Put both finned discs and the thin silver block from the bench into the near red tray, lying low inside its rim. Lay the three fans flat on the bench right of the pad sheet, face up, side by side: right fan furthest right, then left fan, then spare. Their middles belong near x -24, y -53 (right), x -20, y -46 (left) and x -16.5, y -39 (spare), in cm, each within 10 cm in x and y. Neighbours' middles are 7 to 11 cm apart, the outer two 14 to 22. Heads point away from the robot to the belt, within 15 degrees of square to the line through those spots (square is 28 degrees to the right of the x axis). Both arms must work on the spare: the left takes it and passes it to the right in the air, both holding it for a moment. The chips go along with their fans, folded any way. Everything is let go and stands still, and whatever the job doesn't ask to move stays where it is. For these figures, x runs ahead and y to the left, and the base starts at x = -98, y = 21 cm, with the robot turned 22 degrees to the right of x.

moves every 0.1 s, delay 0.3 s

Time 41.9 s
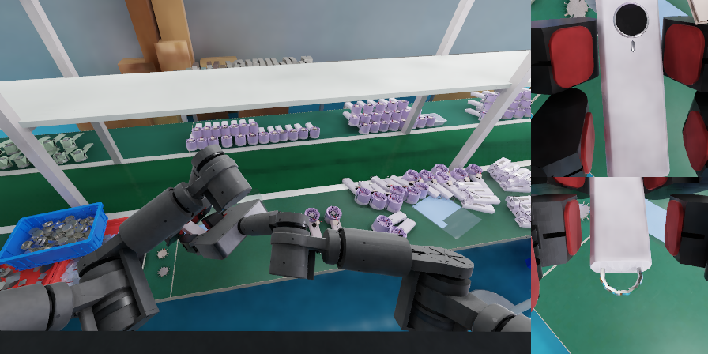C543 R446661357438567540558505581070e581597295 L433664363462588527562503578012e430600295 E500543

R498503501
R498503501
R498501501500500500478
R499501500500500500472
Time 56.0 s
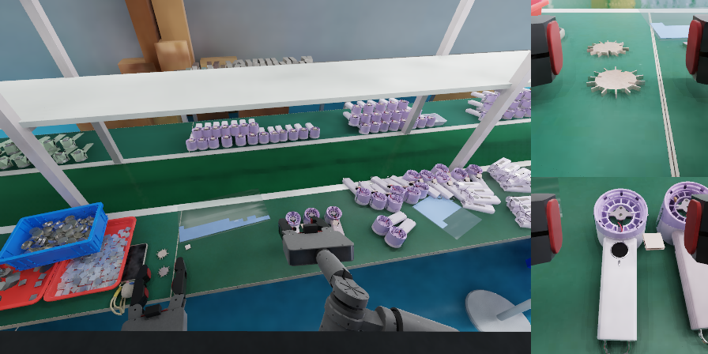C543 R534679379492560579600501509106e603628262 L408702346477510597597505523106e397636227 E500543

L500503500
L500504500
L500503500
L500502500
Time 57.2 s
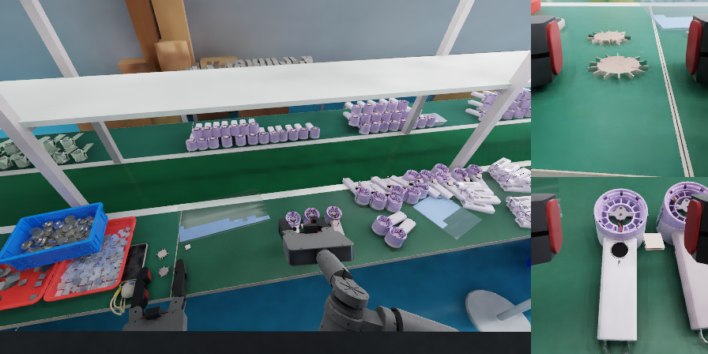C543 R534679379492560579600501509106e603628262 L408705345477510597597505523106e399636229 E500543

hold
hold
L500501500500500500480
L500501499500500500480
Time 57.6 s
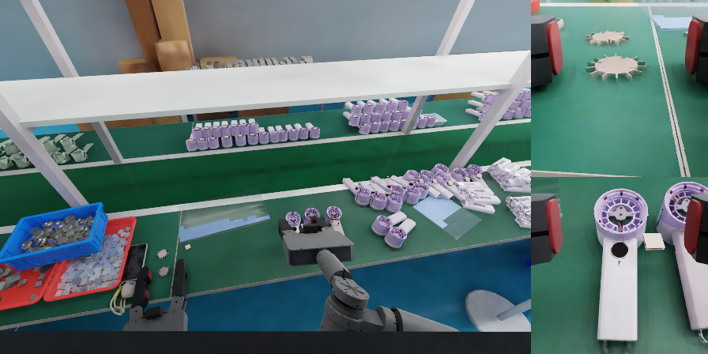C543 R534679379492560579600501509106e603628262 L408705346477510597597505523106e400636230 E500543

L500500499500500500487
L500500499500500500477
L500501499500500500481
L500500499500500500482
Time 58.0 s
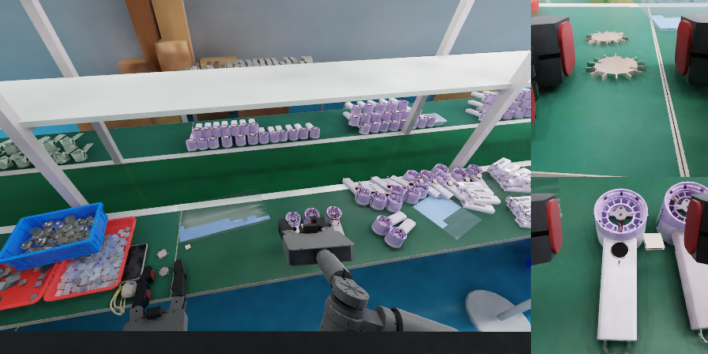C543 R534679379492560579600501509106e603628262 L408705346477510597597505523061e400636230 E500543

L500500499500500500461
L501501499500500500474
L500500499500500500482
L500500499500500500486
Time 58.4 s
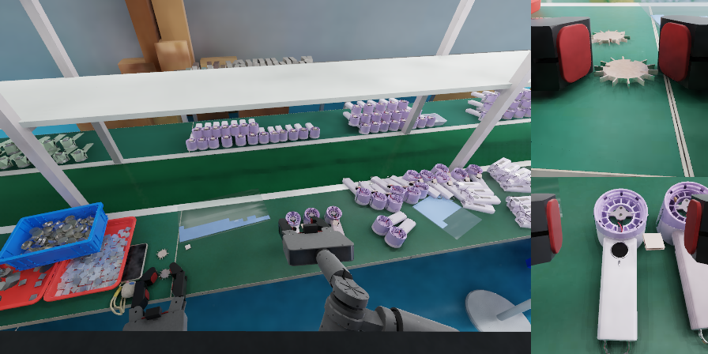C543 R534679379492560579600501509106e603628262 L408705345477510597597505523031e400636230 E500543

L500489499500500500490
L500477500500500500492
L491462498500500500492
L482452496500500500493
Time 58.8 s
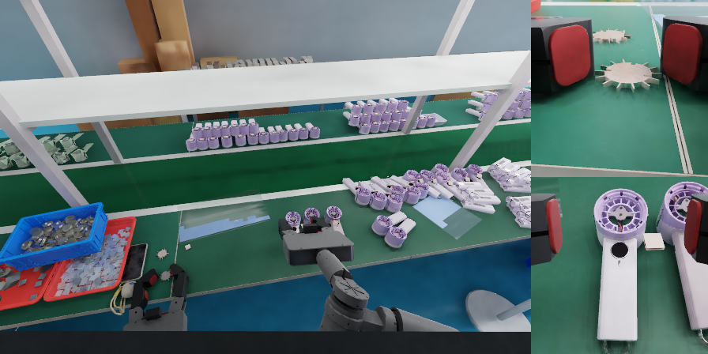C543 R534679379493560579600501509106e603628262 L408704345477511597597505523019e396635227 E500543

L468456494
L458464493
L474481495
L492496498
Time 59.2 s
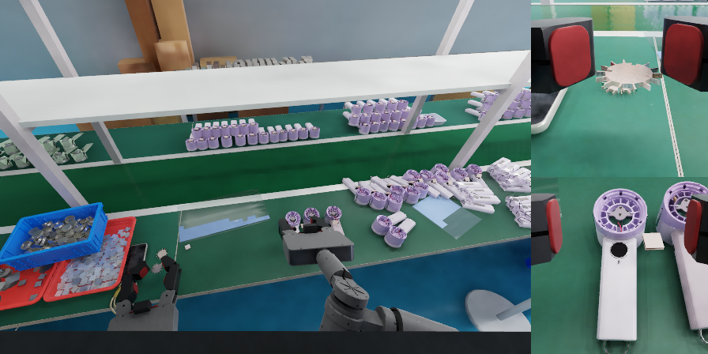C543 R534679379492560579600501509106e603628262 L401685345477510597597504523018e382632217 E500543

hold
hold
hold
hold
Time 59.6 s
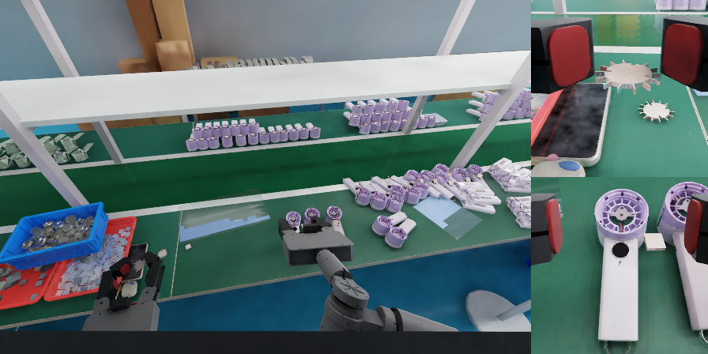C543 R534679379492560579600501509106e603628262 L394681344477510597597505523018e372627214 E500543

L480509500498497500494e495497498
L431529500493491500494e484491496
L377543497489484499494e473483493
L348538491490479497500e468479492
L361523487493480496500e472479494
L407509490497487497500e481485496
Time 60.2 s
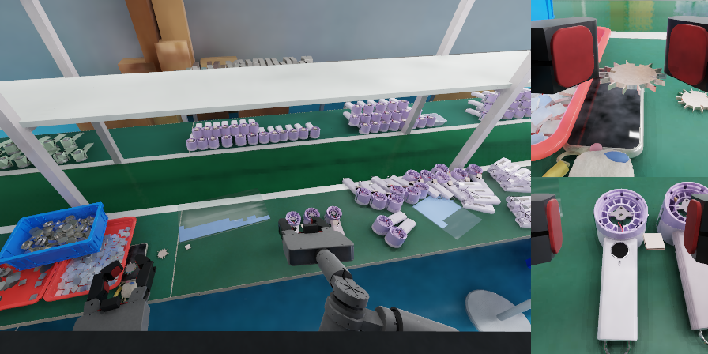C543 R534679379493560579600501509106e603628262 L368692343466519592594507534015e367624213 E500543

L464503496499495498497e492493498
L494501499
hold
hold
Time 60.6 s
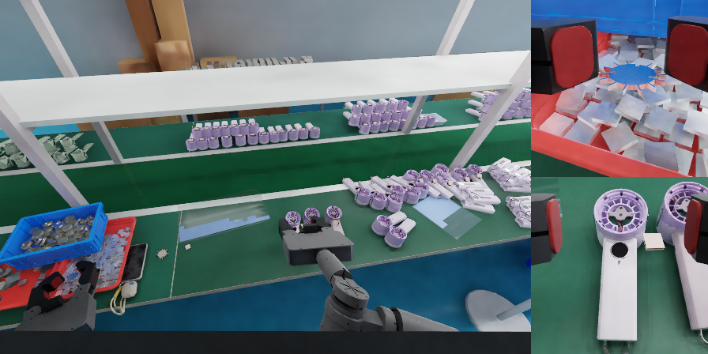C543 R534679379492560579600501509106e603628262 L326697339448525582585506552015e359618211 E500543

hold
L500500500500500501540
L500499501500500501540
L500495501500500500540
L500492500500500500523
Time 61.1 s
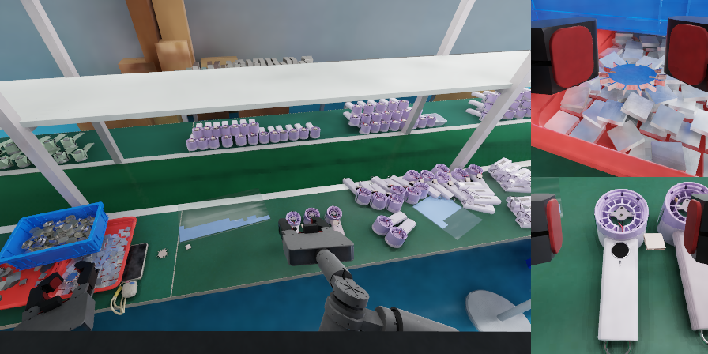C543 R534679379492560579600501509106e603628262 L327697339449526582585506552015e358618211 E500543

L500477499500500500540
L500462500500500500538
L518462506502505501519
L537468511503510502500
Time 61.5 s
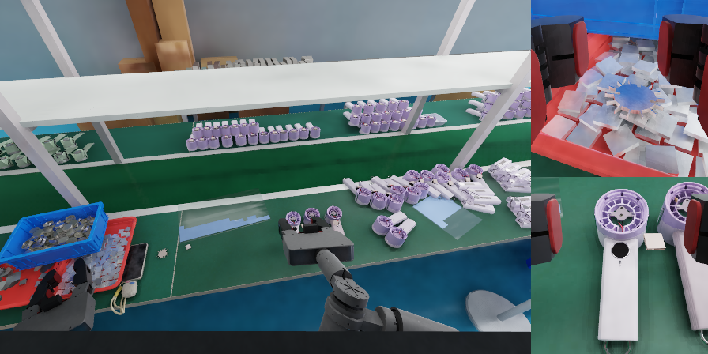C543 R534679379493560579600501509106e603628262 L328693340449526582586506551088e357616209 E500543

L545470514504513502500
L545469515505513502500
L545469515505512502500
L545469516505512502500
